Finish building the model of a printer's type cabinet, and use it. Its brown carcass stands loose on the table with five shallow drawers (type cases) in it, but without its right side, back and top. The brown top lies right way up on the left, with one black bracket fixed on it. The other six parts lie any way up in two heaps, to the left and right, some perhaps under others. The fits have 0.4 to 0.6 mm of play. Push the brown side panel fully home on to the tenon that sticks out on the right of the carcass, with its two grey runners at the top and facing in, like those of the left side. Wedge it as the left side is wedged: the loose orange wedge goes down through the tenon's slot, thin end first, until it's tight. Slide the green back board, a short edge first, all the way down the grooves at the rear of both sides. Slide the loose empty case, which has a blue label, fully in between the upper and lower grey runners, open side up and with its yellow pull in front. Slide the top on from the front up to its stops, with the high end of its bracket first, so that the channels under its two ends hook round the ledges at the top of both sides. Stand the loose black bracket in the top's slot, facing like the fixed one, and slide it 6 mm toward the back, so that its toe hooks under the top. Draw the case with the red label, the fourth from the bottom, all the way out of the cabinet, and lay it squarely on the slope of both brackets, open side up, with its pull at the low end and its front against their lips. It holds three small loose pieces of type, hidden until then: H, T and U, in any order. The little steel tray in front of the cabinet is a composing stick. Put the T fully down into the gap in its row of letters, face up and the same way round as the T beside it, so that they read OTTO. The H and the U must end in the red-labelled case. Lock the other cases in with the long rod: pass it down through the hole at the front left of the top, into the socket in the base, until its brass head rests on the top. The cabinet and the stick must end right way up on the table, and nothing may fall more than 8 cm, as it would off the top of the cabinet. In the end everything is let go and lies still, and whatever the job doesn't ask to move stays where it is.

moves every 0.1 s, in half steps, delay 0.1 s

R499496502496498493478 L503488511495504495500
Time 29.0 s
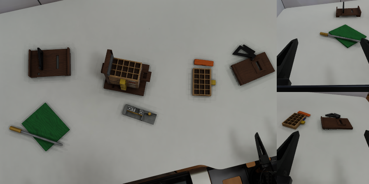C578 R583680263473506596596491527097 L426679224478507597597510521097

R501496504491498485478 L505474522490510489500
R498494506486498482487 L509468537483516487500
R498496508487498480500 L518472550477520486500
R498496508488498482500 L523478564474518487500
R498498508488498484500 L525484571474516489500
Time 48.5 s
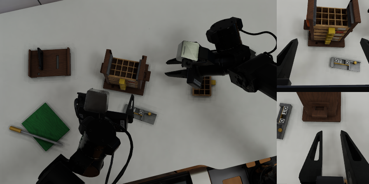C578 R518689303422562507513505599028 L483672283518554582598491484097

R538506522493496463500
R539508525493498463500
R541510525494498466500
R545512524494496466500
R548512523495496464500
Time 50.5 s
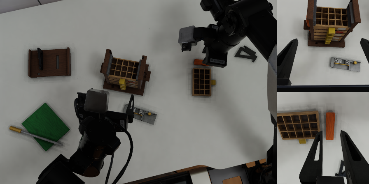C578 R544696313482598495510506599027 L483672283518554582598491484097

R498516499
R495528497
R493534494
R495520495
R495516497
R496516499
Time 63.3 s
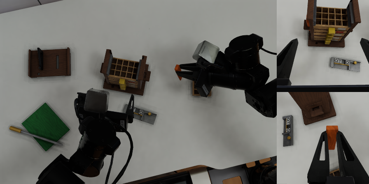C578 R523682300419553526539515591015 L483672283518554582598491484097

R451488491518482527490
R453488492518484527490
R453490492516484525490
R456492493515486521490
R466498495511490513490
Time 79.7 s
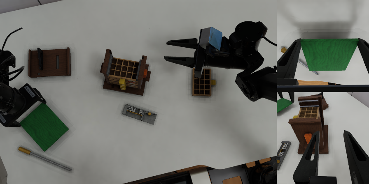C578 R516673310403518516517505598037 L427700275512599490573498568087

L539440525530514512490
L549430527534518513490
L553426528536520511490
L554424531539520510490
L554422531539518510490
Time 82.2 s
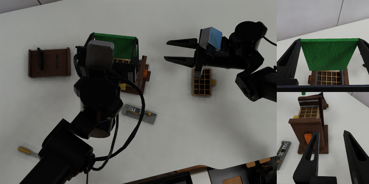C578 R516673310403518516517505598037 L488642306514527595599497487086

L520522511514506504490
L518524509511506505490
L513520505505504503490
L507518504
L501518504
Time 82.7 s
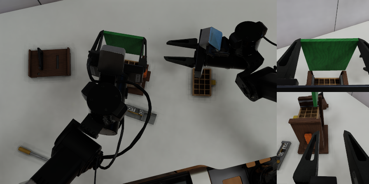C578 R516673310403518516517505598037 L491645308517519597598501483086

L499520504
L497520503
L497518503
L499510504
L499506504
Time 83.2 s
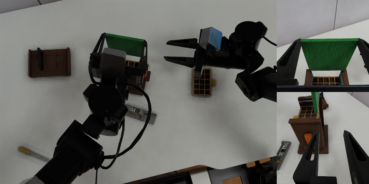C578 R516673310403518516517505598037 L492648308518518597598500482086

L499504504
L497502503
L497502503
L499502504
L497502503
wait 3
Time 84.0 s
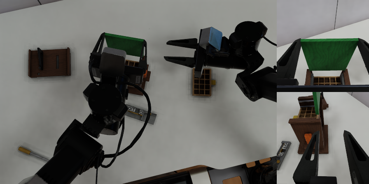C578 R516673310403518516517505598037 L492649308517519597598501482086

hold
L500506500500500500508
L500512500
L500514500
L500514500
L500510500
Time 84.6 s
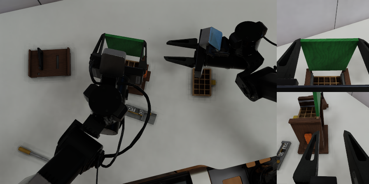C578 R516673310403518516517505598037 L492650308517518597598501482087

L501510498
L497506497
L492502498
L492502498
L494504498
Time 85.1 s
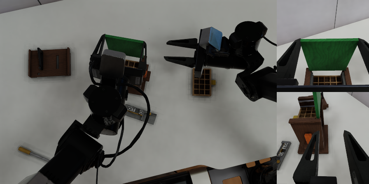C578 R516673310403518516517505598037 L491651308518518597598501482087

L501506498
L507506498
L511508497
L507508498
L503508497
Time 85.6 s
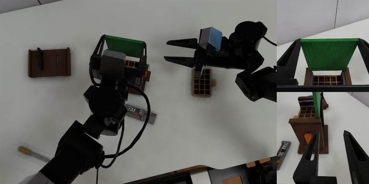C578 R516673310403518516517505598037 L492652308517518597598501482087

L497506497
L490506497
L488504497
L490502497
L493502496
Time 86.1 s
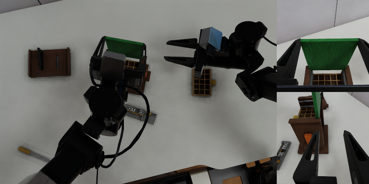C578 R516673310403518516517505598037 L491653308518519597598501481087

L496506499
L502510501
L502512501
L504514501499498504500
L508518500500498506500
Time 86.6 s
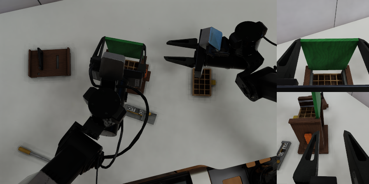C578 R516673310403518516517505598037 L491654308518518597598501481087

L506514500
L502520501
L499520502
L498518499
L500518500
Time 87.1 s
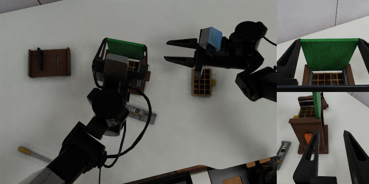C578 R516673310403518516517505598037 L492656308517518597598503482087

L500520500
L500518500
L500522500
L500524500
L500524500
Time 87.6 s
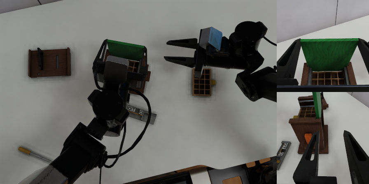C578 R516673310403518516517505598037 L492659308517517597598503482087

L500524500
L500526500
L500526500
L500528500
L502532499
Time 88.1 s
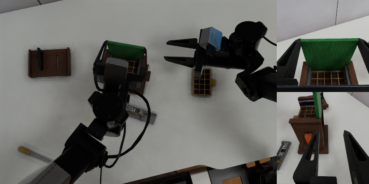C578 R516673310403518516517505598037 L492660308517515597598502482087

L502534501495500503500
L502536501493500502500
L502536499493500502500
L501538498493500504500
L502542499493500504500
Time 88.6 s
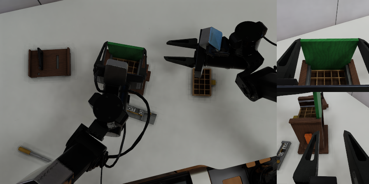C578 R516673310403518516517505598037 L492663308517515597598502483087

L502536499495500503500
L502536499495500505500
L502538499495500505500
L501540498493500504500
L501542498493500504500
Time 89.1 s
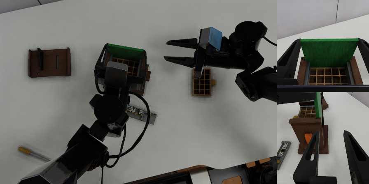C578 R516673310403518516517505598037 L492665308517514598598502483087

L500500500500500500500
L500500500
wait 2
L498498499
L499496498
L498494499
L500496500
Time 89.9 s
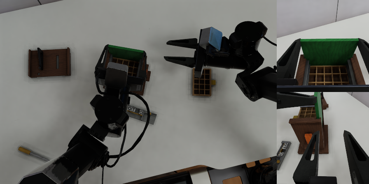C578 R516673310403518516517505598037 L492667308517514597598502483087

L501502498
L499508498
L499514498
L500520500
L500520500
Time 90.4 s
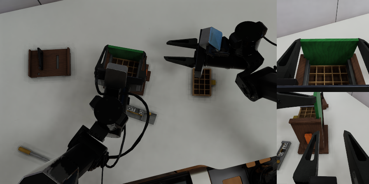C578 R516673310403518516517505598037 L492667308517514598598501482087

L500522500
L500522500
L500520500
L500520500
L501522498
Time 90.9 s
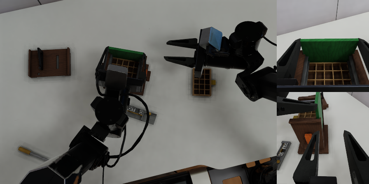C578 R516673310403518516517505598037 L492670308517514598598501483087

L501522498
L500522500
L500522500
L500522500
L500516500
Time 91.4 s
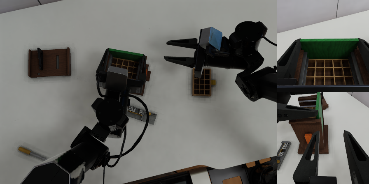C578 R516673310403518516517505598037 L492673308517514598598501483087

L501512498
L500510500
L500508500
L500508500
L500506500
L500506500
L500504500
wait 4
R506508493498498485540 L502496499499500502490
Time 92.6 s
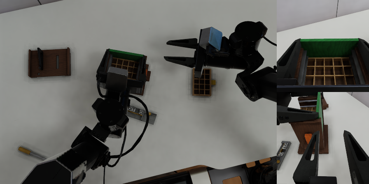C578 R516673310403518516517505598037 L492674308517514598598501483087

R512516487496498468540 L502490499
R523512483495496462540 L502492501500500500514
R527510482499494465521 L500494500500500500511
R529518483497498464509 L499492489502500499508
R529522483495500464500 L497488479
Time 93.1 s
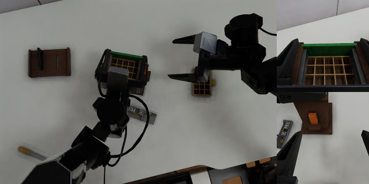C578 R520679306411545512515503599089 L492675308517515597598502483095

R527522482495496464500 L495486470
R529524485495496464500 L496484468
R528524487495494462500 L495484470
R528524487495492462500 L495482470
R528522489495494464500 L495480470
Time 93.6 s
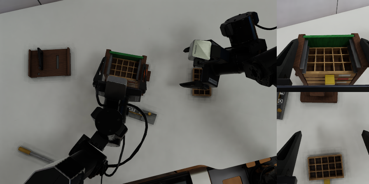C578 R528686302431572508513502599090 L491675303517515597598502483096

R528522489495496464500 L496480468
R528522489495494464500 L494474467502502501500
R526520488495492462500 L494468467500504506500
R527520491497492462500 L492460467501504511460
R525520490497490462500 L491454465504504509460
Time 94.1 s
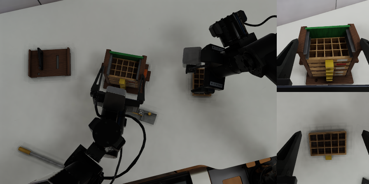C578 R536692299458591502509501600090 L490674296517518597598507481089

R521526491497492464500 L488452460503506511460
R517530492497494464500 L485452455503508513461
R510522494497496479500 L478448443502510517474
R501508496498498493500 L474444431501510521489
L482448450504506509500
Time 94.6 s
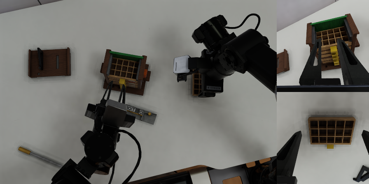C578 R540697297482598499504502600090 L486670286520525595594524474026

L483446448506504510500
L477456438501506519500
L481460439500506516500
L479450437502506515500
L479454430501506519500
